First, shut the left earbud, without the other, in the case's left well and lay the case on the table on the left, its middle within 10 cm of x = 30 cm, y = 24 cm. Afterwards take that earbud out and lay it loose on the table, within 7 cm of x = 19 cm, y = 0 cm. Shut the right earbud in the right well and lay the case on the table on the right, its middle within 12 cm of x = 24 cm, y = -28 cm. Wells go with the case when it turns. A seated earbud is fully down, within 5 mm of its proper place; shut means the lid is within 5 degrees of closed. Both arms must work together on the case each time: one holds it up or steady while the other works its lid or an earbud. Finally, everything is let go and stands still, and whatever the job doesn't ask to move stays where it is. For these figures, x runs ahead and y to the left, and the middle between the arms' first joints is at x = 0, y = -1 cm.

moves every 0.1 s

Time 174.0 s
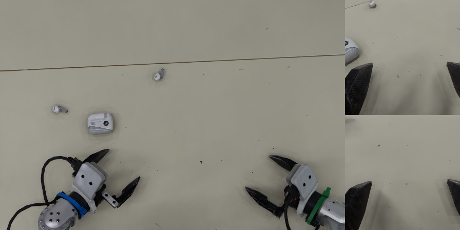C574 R545732287424538554562516576081e573701216 L476729290562539568575495434081e446705213

L504491511497496502464
L508481522495491504464
L514480533493490504476
L516486535493490504494
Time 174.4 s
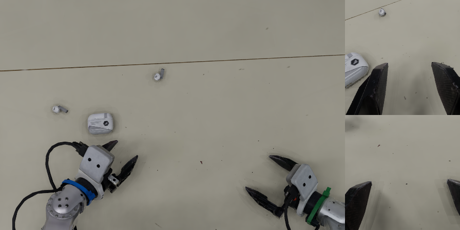C574 R545732287424538554562516576081e573701216 L479724298554545571581495441046e447707221

L513496527493492503500
L513499527493492504500
L514499532493492504500
L513500530494493504500
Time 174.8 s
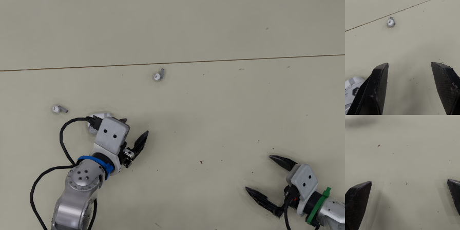C574 R545732287424538554562516576081e573701216 L484722309546551573586494450045e452709236

L511505530493492505500
L511505534494491506500
L511502533495492505500
L509504531494492505500
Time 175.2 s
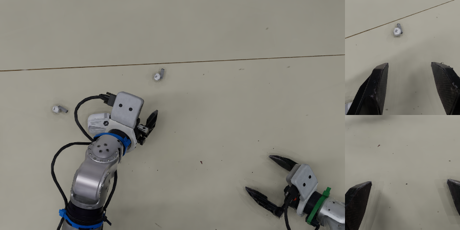C574 R545732287424538554562516576081e573701216 L487724320536559572591495459045e460708248

L509504529495492505500
L510503529496493505500
L507501522498495504500
L505500519499496504500
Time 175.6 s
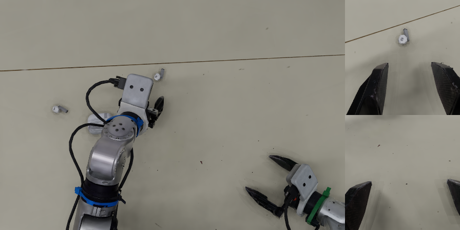C574 R545732287424538554562516576081e573701216 L490727327528565571594496467045e466705256

L506498517500496503500
L507497517500497503500
L506496515501497502500
L505495514501498502500
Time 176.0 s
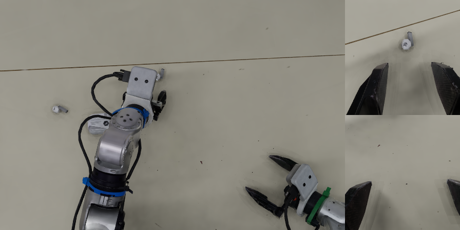C574 R545732287424538554562516576081e573701216 L490729331523568570596497472045e469703259

L506494513501498502500
L507493513501499502500
L507493513502499502500
L507492511502500502500
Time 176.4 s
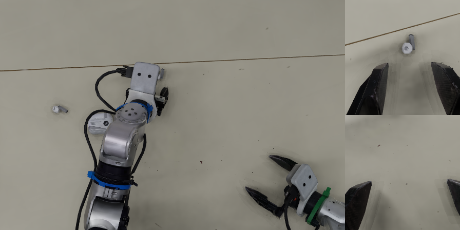C574 R545732287424538554562516576081e573701216 L491730333520570569597497475045e471701261

L505490509503500502500
L505489507503501501500
L506487507504501501500
L506488506504502501500
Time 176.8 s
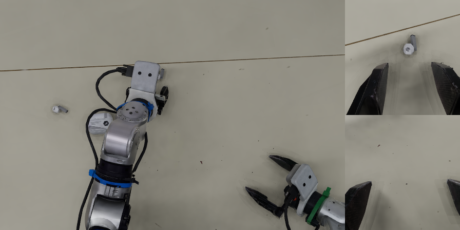C574 R545732287424538554562516576081e573701216 L491731334519570569597498476045e471701262

L505487506504502501500
L505490505503502501500
L503493503
L502496502
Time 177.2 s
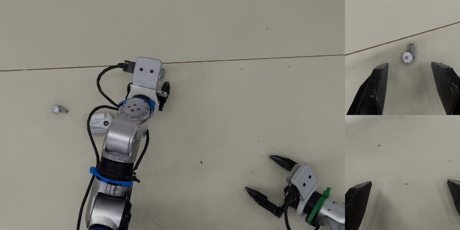C574 R545732287424538554562516576081e573701216 L492728335519568571597499475045e472700262

L501499500
hold
hold
hold
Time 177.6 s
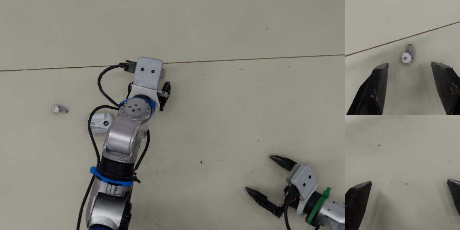C574 R545732287424538554562516576081e573701216 L492728335519568571597500474045e472700262

L501504503500498500487
L501508505500497500487
L501512507500496500492
L500512506499496500500
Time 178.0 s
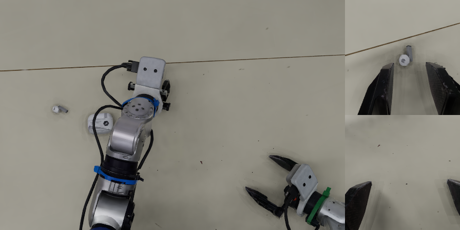C574 R545732287424538554562516576081e573701216 L493730337518568571597500476033e473699263

L499510506500496500500
L499507504
L499507503
L500507503499498500500
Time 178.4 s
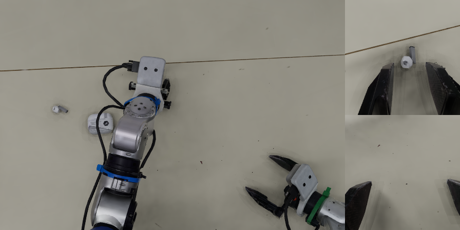C574 R545732287424538554562516576081e573701216 L493733338516568572598500479033e474699263

L500508504
L499509504500497500500
L501507502
L499503502
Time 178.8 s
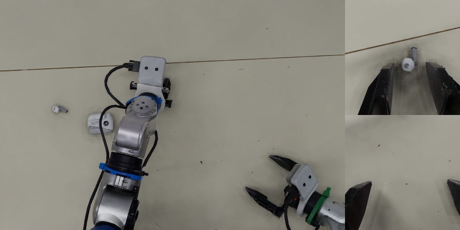C574 R545732287424538554562516576081e573701216 L493735339514568572598500481033e475698264

hold
hold
hold
hold
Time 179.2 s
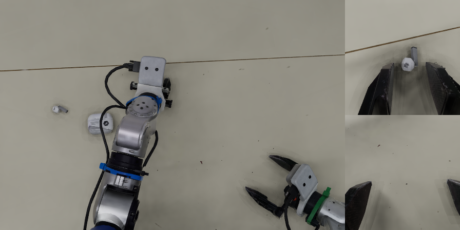C574 R545732287424538554562516576081e573701216 L493735339514568572598499482033e475698264

L499500500499500500477
L500500500499500500477
L500501499499500500487
L499503498499500500495
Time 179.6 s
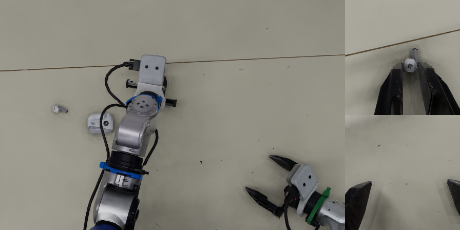C574 R545732287424538554562516576081e573701216 L493734340514567573598499482015e475698264

L500503498
L500503498
L499503498499500500505
L500503498
L504488491499506500500
L507474483499512500500
L513470473501516500500
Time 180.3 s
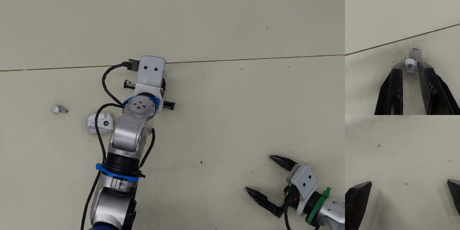C574 R545732287424538554562516576081e573701216 L493730336518569570597500475014e473699263

L519475467501517499500
L518484471501514499500
L519490470501513499500
L519495467501513499500
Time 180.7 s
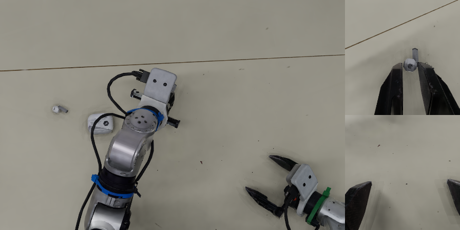C574 R545732287424538554562516576081e573701216 L499725326529569567591501459014e471702259

L517497469500512498500
L517500471501513499500
L516505472501512499500
L515508472500512499500
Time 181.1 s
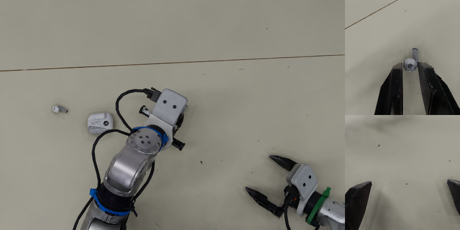C574 R545732287424538554562516576081e573701216 L505726316538569562584501446014e468706255

L511504481500508498500
L509507487500507498500
L505511491500506498500
L506512492500506498500
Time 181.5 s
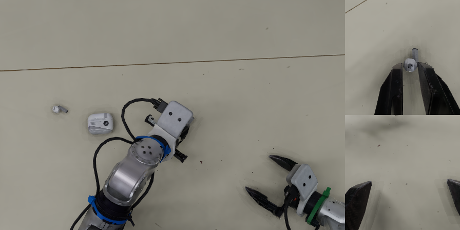C574 R545732287424538554562516576081e573701216 L507728311544568559580501440014e466707252

L505510494500505498500
L504509494500504498500
L503508495500503498500
L502509495499503499500
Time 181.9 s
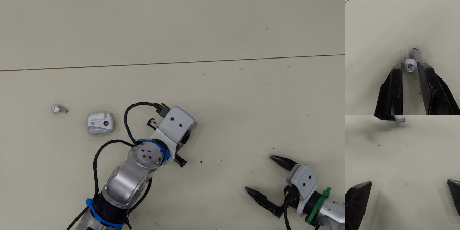C574 R545732287424538554562516576081e573701216 L508732309547568556576501435014e464708251

L502509496
L502508496499502499500
L500505498e494500498
L500503499
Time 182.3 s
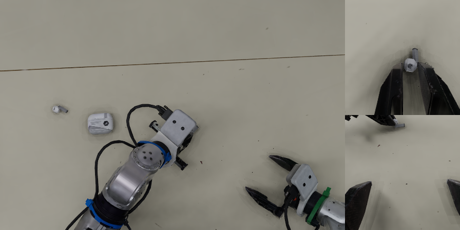C574 R545732287424538554562516576081e573701216 L509734308549568554574501432014e463708250

L500502499
hold
hold
hold
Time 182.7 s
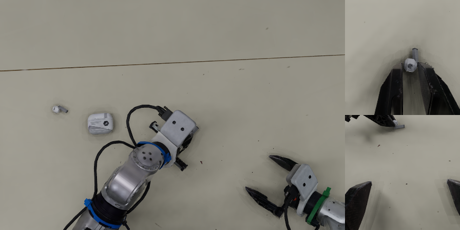C574 R545732287424538554562516576081e573701216 L509734308550568554573500432014e462708250

hold
hold
hold
hold
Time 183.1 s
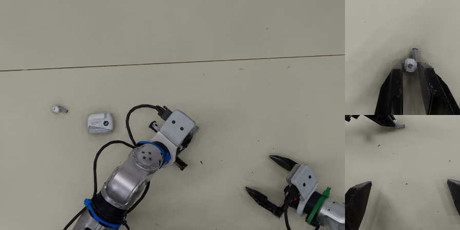C574 R545732287424538554562516576081e573701216 L509734308550568554574499432014e462708250

hold
hold
R500500500500500500488 L500500499500500500540
R500500500500500500488 L500500499500500500540
R500500500500500500493 L500500499500500500540
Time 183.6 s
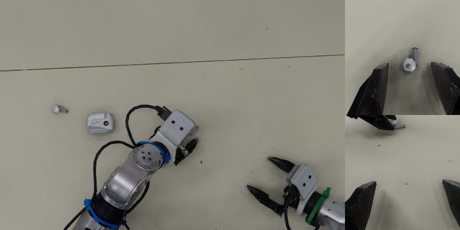C574 R545732287424538554562516576070e573701216 L509734308550568554574499433051e462708250

L500500500500500500531
L500499500501500500518
L500499500501500500507
hold
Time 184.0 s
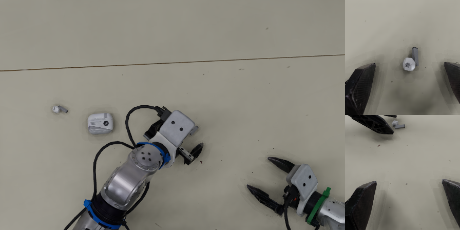C574 R545732287424538554562516576070e573701216 L509734308550568554574499433075e462708250

hold
hold
L500494500
L501488500
L500479500
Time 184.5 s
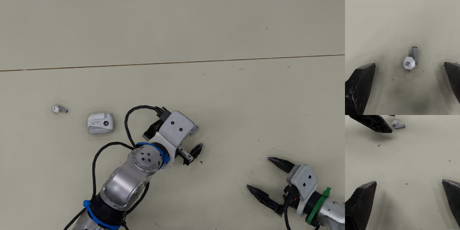C574 R545732287424538554562516576070e573701217 L509732308549568554574500433075e462708250

L501469502
R491489506497500494500 L490465502501494499500
R481478512495500489500 L477468501501488499500
R470476517493500486500 L466476500502484499500
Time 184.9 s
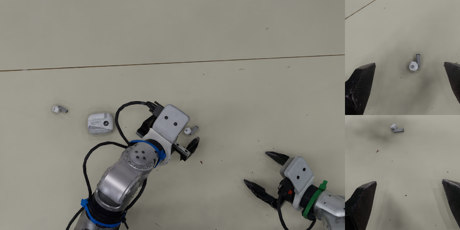C574 R542728290428545553564513576070e575700219 L504722308545567560580500440075e464707252

R465482518493500487500 L462484500502484499500
R471492513493500489500 L468492498501488499500
R471498512492500489500 L470495497500490498500
R470500514491501488500 L468497497500489498500
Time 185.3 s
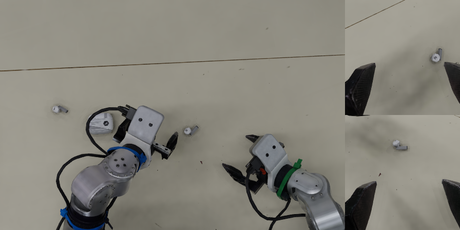C574 R531722297435557551565507575070e575701232 L492719308534565568589501454075e459707250

R472501513492501489500 L468498499501489499500
R472506511491500488500 L468500498501488498500
R471508513491501487500 L464501499501487498500
R474507513492500488500 L467501500501488498500
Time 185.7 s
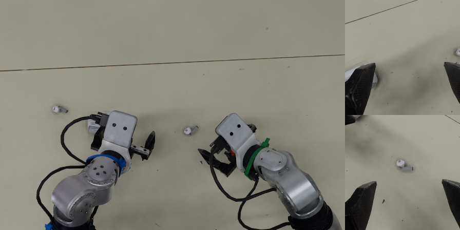C574 R519721303443567547566504575070e567702250 L480719307524564573595501468075e455708245

R479513510491501487500 L467501501502489499500e478497484
R483515511492501487500 L470503500502489499500e477496482
R482513511494501489500 L472504500501490498500
R489510507495500491500 L484504500500493497500
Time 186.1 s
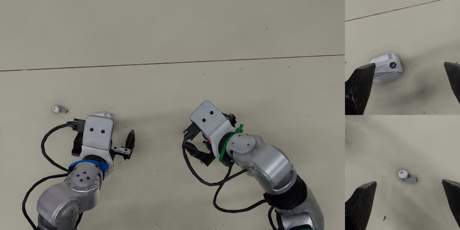C574 R513725307453578542567501574070e558701261 L470720307515562577598501479075e449707239

R492506502497499496500 L484506501500493498500
R497502501 L485508500500493499500
R498499502 L484509501500493500500e491498489
R499497503 L487508501500494500500e492497491
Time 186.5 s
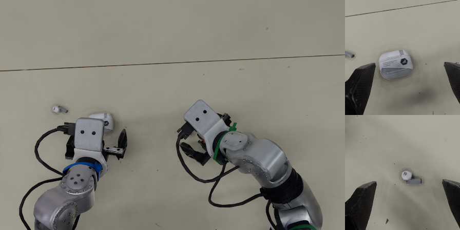C574 R511726307455580540567501574070e557700263 L466721307510561578599500487075e447707236

R499497502 L490508500500495500500
R499497502 L493508499500495499500
R499497502e507492504 L490507500500495500500
R499498502e509491505 L488507500499495501500
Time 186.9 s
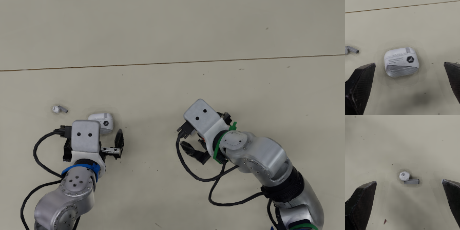C574 R512726308456580541567499574070e558699263 L464723307508560579600499491075e446707234

R498499500 L491506500499497500500
R497500499 L494505499
L495503500
R502499502 L496503500
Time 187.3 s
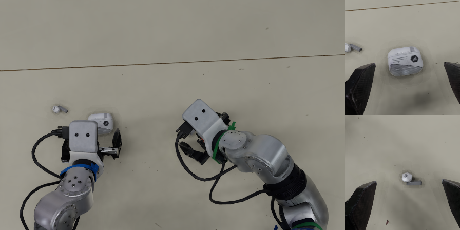C574 R511726307454580540566500575070e559698264 L463724307506560579600499493075e446707233

R501500501 L496503499
R501500501 L496503499
L497502499
L497501500
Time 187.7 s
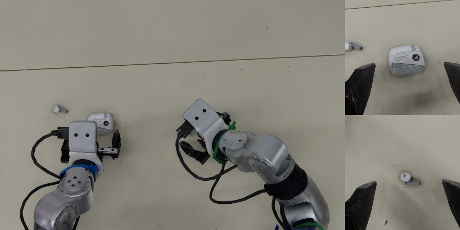C574 R511726308455580540567500575070e559697264 L462724307506561579600499493075e446707233

L498501500
hold
hold
hold
hold
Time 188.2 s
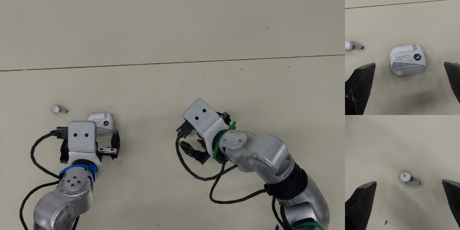C574 R511726308455580540567500575070e559697264 L462725307505561579600500494075e446707233

R498505501500500500461 L500505503500497500494
R497510501500500500461 L501511506500494500494
R496514503500500499475 L502516508500492500500
R498514503500501499493 L503515508500493501500
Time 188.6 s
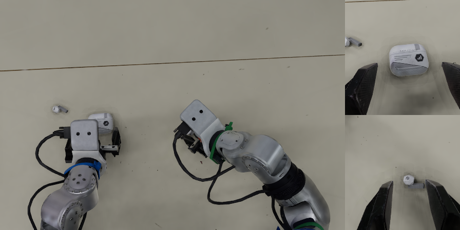C574 R510728308454580540566501575032e560697264 L462728308501562579600499500070e448708233

R498513503e505497500 L502512507500495501500
R499508502e506496500 L503506505
R498508500 L503504505501498500500
R495506499 L504503506502498500500
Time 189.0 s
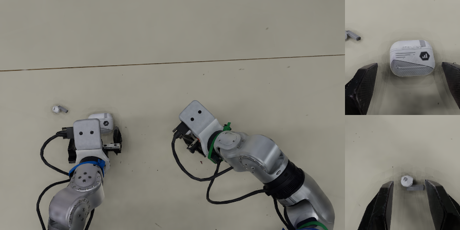C574 R510732309455580540567500574032e561697264 L462732309496562578600500505070e450709233

R497507501 L504504507502498500500
R498507502 L504504507501498500500
R498508502 L504505506501498500500
R498506501 L504501506
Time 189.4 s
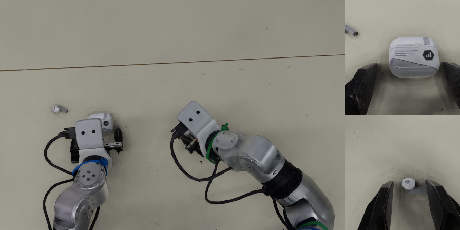C574 R509734309455580540567500575032e561697264 L461735310493563578600500509070e452710233

R499504500 L504497506
L505496504
L505496504
L506496504
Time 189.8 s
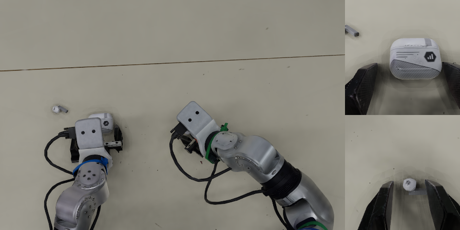C574 R509734309455580540567500575032e560697264 L461735311493562578600500509070e452710233

L505496504
L504496503
L502497502
L502498501
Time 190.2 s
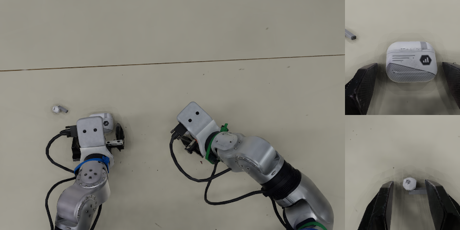C574 R509735309455580540567500575032e560697263 L462735311493562579600500509070e452710234

L502499501
hold
hold
hold
hold
